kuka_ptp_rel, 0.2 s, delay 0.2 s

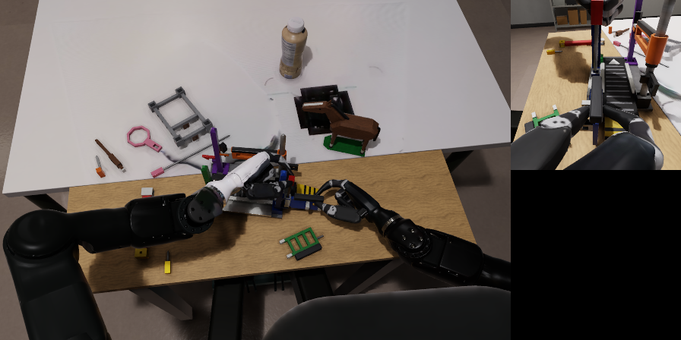R joints -35 -48 60 -16 49 18 -27, 426 -93 83, 13 93 -33, 99 -14 -2, 12, tips -1 98 169, -1 134 177, -14 100 120, -32 100 120, -50 102 118. L joints -73 39 -93 -10 -59 7 31, 438 -33 173, -18 -93 -33, 98 -18 -3, 10, tips -1 105 161, -4 136 172, 7 102 116, 26 106 115, 44 111 111. Camera 117 64 872, 44 -3 -90, -8 -100 0

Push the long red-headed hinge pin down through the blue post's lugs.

R: GRIP(0.0)
L: PTP_REL {A1 -0.38, A2 -0.10, A3 -1.35, A4 0.23, A5 -0.28, A6 -1.16, A7 0.65}
L: GRIP(0.0)
